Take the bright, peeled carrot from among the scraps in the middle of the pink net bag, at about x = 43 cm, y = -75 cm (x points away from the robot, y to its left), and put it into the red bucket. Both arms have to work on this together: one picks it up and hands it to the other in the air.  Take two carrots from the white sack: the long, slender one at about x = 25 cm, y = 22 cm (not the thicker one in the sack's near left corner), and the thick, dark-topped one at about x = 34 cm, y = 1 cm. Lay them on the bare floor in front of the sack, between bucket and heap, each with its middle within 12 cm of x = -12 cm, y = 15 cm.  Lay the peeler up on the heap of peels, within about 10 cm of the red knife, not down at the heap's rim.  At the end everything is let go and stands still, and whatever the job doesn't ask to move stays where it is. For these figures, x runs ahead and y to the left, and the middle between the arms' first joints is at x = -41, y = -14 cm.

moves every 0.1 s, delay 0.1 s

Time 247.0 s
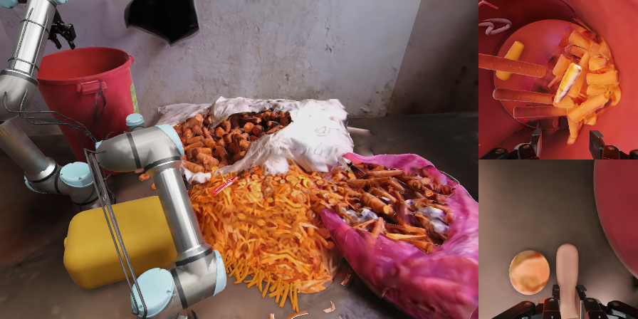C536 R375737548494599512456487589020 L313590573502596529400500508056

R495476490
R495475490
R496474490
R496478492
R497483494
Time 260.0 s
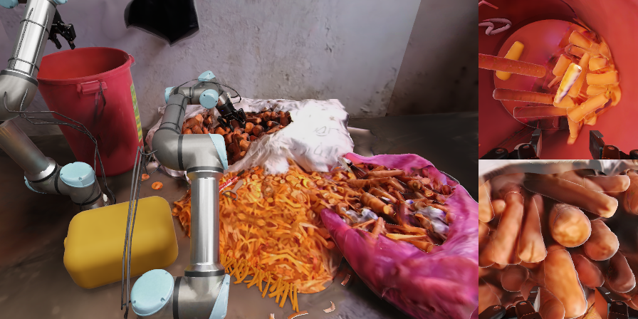C536 R497690570548588506586455478063 L313590573502596529400500508056

R500500502
hold
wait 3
R502505500
R504511500
R506515501
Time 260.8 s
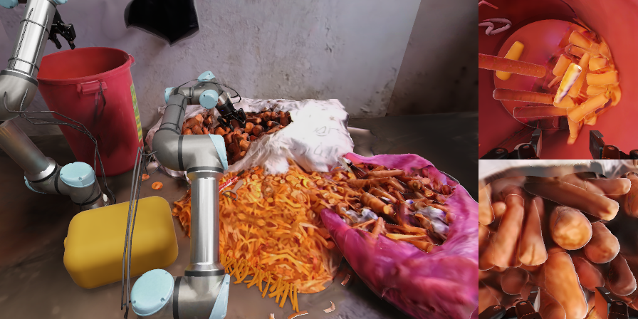C536 R497690571548588506586454478063 L313590573502596529400500508056

R508519500
R510519500
R510519500
R509517500
R508516500
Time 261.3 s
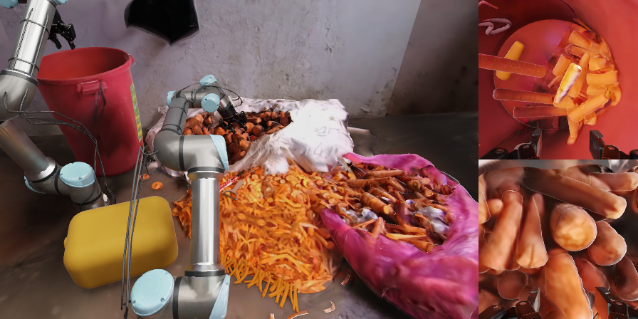C536 R500695571548588506586454478063 L313590573502596529400500508056

R508514500
R507513500
R507512500
R506511500
R505510500
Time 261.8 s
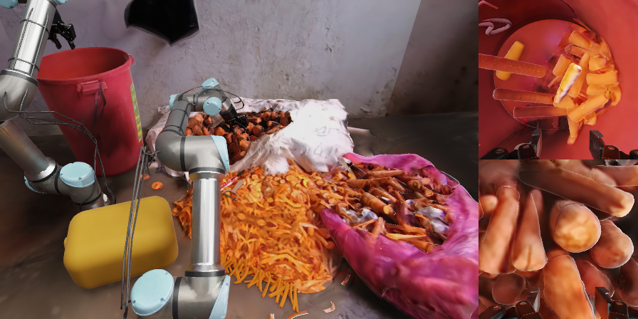C536 R502699571548588506586454478063 L313590573502596529400500508056

R505509500
R505509500
R504508500
R504508500
R504507500
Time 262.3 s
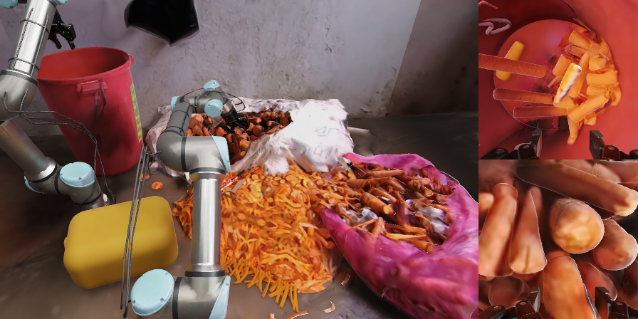C536 R503701572548588506586454478063 L313590573502596529400500508056

R503506499
R503506499
R503505499
R503505499
R503505500
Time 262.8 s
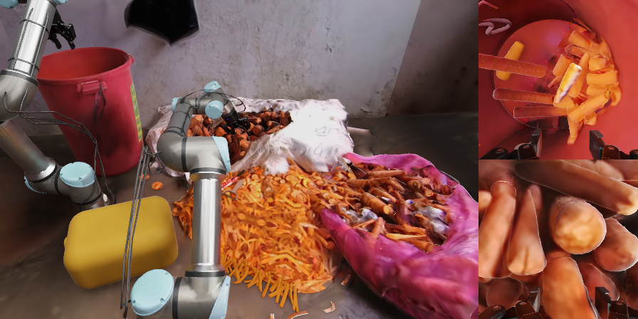C536 R503702572548588506586454478063 L313590573502596529400500508056

R503506500
R503506500
R503505500
R503505499
R503505499
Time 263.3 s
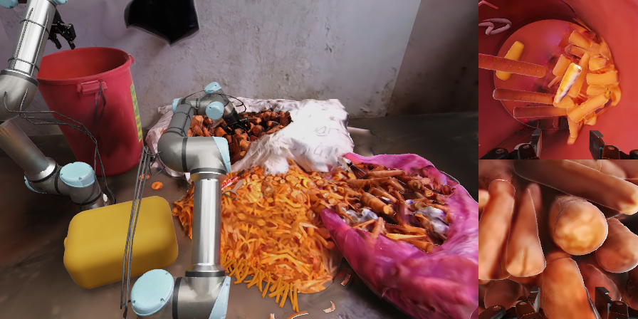C536 R504703572548588506586454478063 L313590573502596529400500508056

R502504499
R502504499
R501503499
R501502499
R501502499
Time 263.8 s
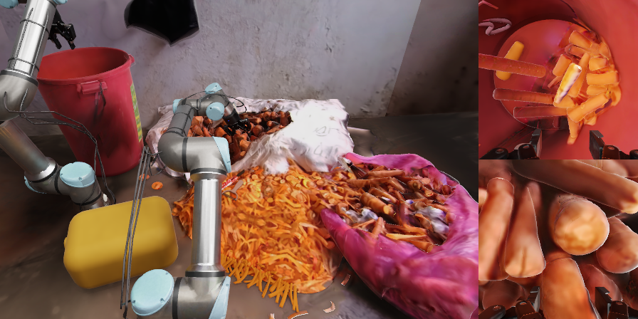C536 R504704572548588506586454478063 L313590573502596529400500508056

hold
hold
hold
hold
R500499500500500500460
R500499500500500500460
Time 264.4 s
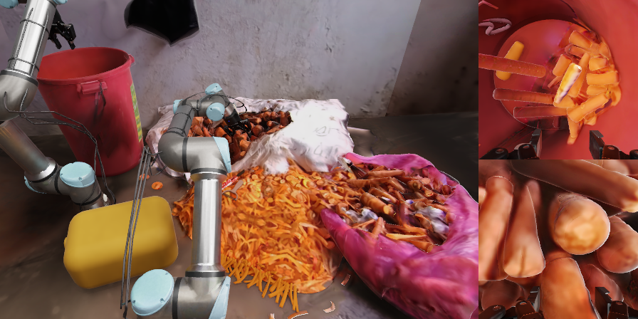C536 R505705571548588506586454478063 L313590573502596529400500508056

R500499500500500500460
hold
R499497500500500500460
R499497500500500500460
R499491500500500500460
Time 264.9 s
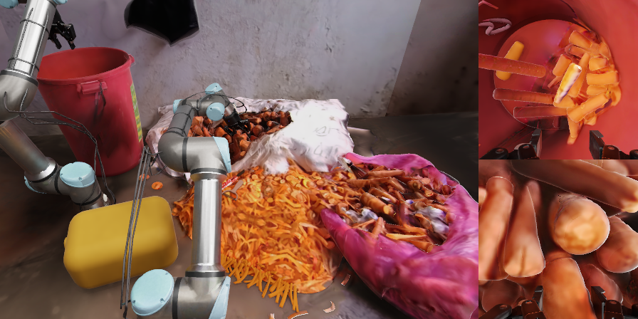C536 R505704571548588506586455478055 L313590573502596529400500508056

R499485500
R499480501
R499475502
R499472502
R499471502
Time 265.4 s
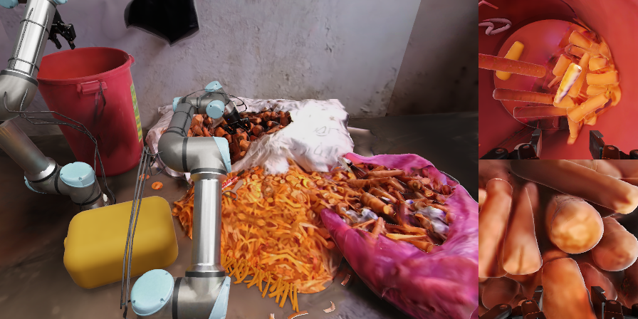C536 R504700571548588505586454478055 L313590573502596529400500508056

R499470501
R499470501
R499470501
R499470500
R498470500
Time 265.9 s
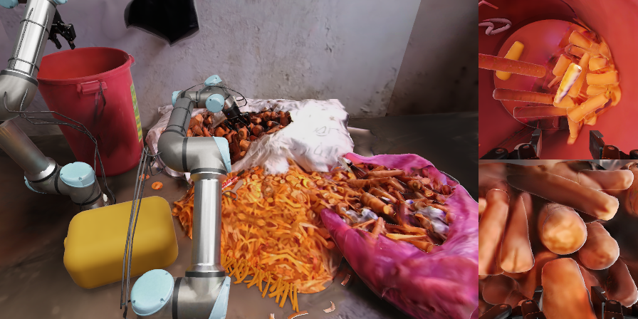C536 R504694571548588505586454478052 L313590573502596529400500508056

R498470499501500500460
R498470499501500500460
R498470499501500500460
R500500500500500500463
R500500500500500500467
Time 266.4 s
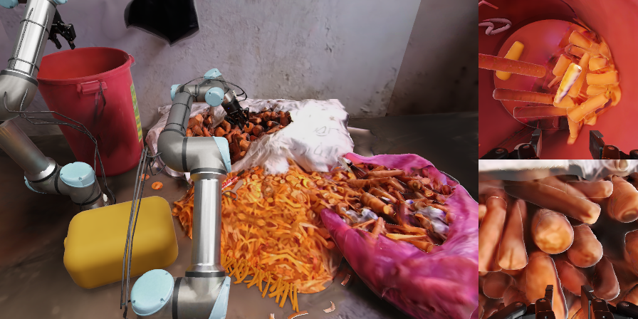C536 R504686571548588505586454478029 L313590573502596529400500508056

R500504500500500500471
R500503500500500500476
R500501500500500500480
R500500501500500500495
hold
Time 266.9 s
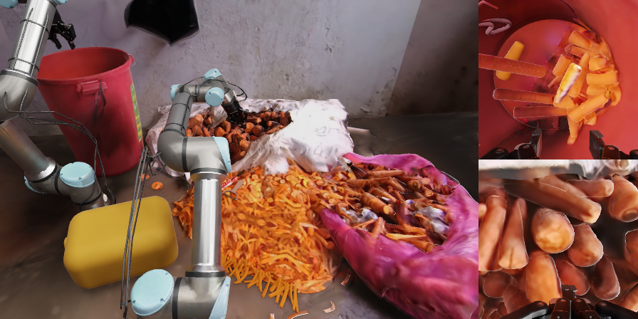C536 R504688570548588505586454479000 L313590573502596529400500508056

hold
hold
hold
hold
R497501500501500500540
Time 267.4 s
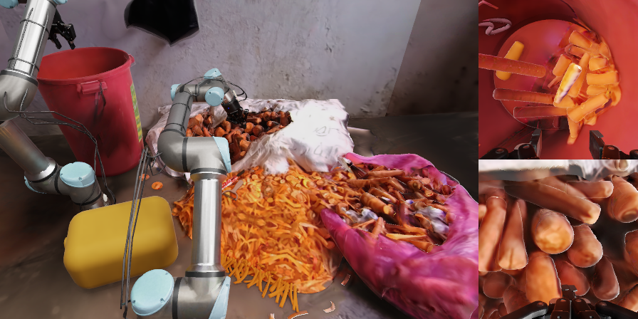C536 R504688571548588505586454478000 L313590573502596529400500508056

R494502500501500500540
R492503500501500500540
R490501500501500500540
R490499500501500500540
R490500500501500500536
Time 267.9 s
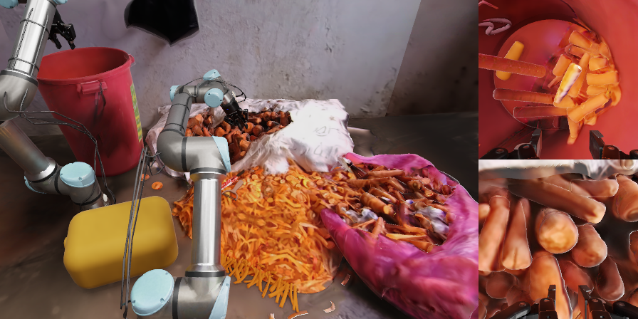C536 R502689571548588505586455478041 L313590573502596529400500508056

R492499500501500500524
R493499499501500500524
R494499499501500500515
R494499499
R494500500
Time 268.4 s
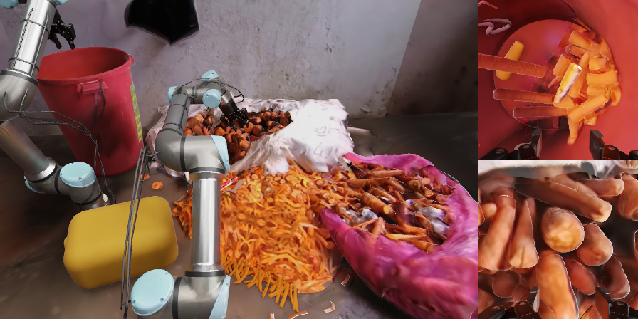C536 R501690571548588506586455478065 L313590573502596529400500508056

R494500500
R495500500
R495499500
R496499500
R496499500
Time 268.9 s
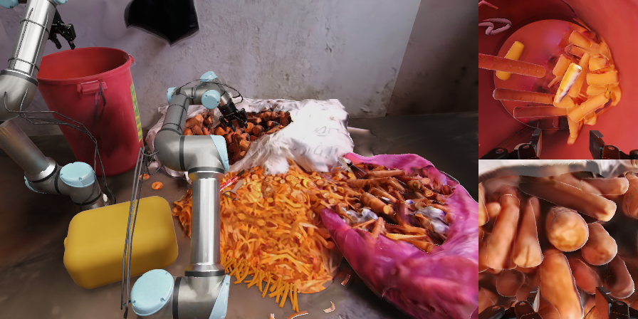C536 R499691571547588506586455478065 L313590573502596529400500508056

R496499500
R496499499
R495499499
R495499499
R495499500
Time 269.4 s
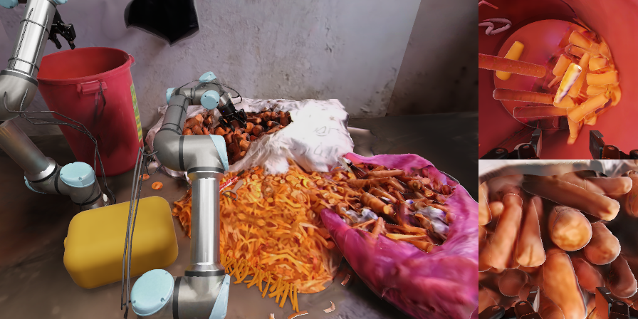C536 R498691571547588506586455478065 L313590573502596529400500508056

R496499500
R497498500
R498498500
R498498499
R499497499
R499497499
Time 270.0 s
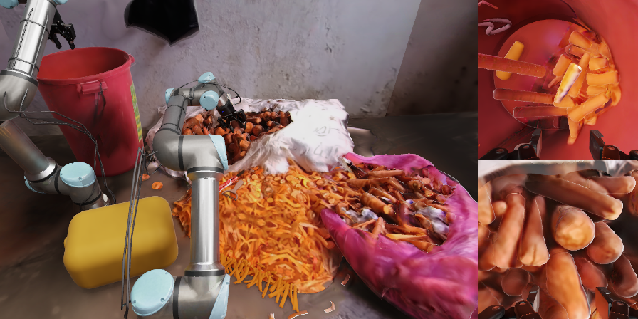C536 R497692571547588506586455478065 L313590573502596529400500508056

R499497500
hold
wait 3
R503506500
R506511501
R508516501
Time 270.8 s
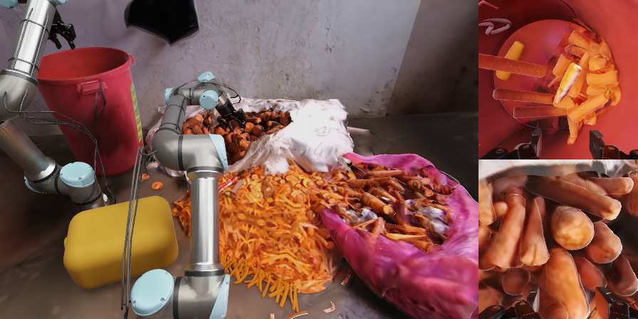C536 R497691571548588507586455478065 L313590573502596529400500508056

R510519501
R510521501
R510521501
R509520500
R508519500
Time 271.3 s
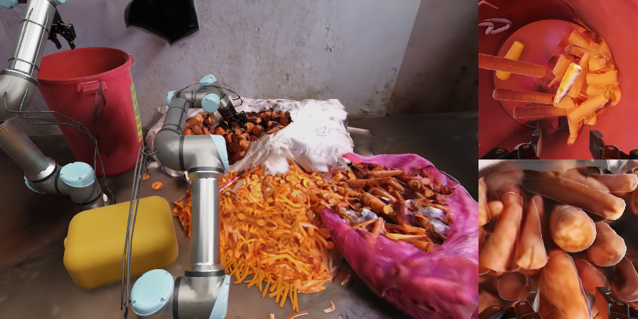C536 R500695571548588507586455478065 L313590573502596529400500508056

R508518500
R507517500
R507516500
R506515500
R506514500
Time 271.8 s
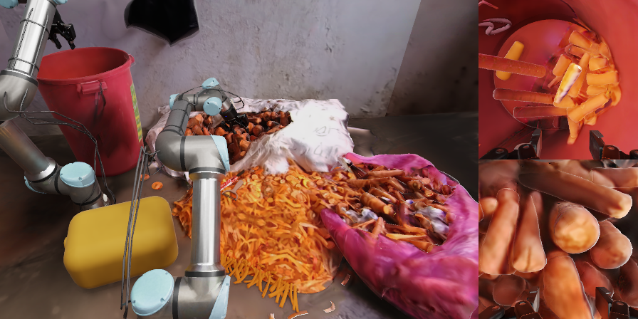C536 R502699572548588507586455478065 L313590573502596529400500508056

R505514500
R505513500
R504512500
R504511499
R504511499
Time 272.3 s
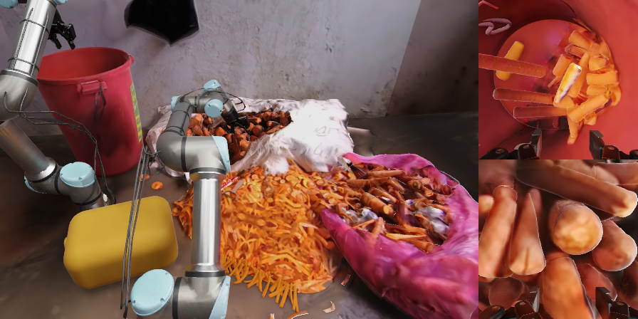C536 R503701572548588507586455478065 L313590573502596529400500508056

R503510499
R503510499
R503510500
R503510500
R503509500
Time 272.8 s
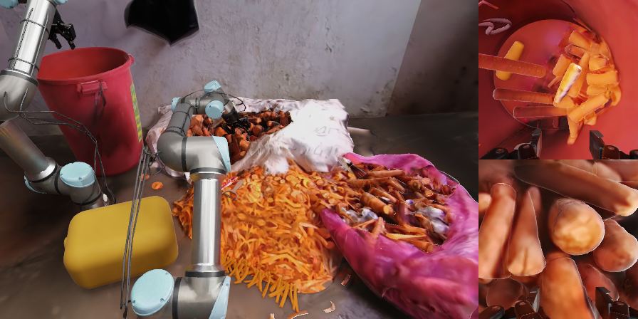C536 R504702572548588507586455478065 L313590573502596529400500508056

R503509500
R503509499
R503509499
R503509499
R503509499
